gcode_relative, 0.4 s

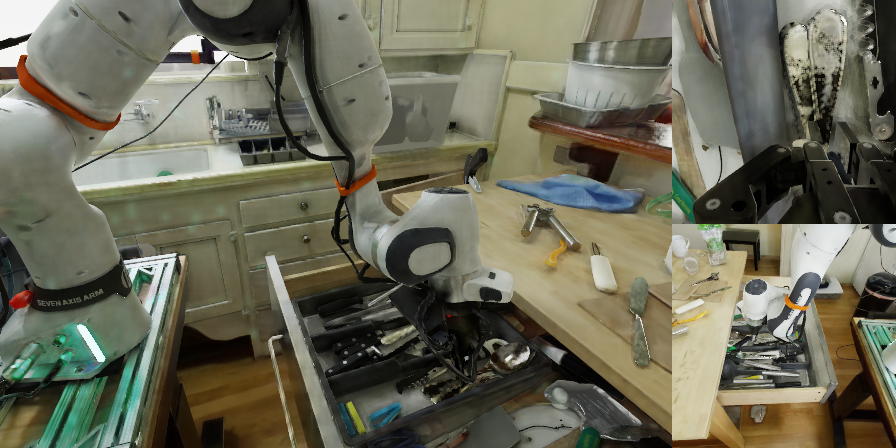R 606 -173 -164, 11 -24 -97, 0 97 -24, 19. Camera 269 -535 371, 23 86 -46, 97 -26 -1

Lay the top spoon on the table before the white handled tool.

G91 G1 X1.6 Y0.1 Z0.9 A0.1 B-0.1 C0.2 S16.9
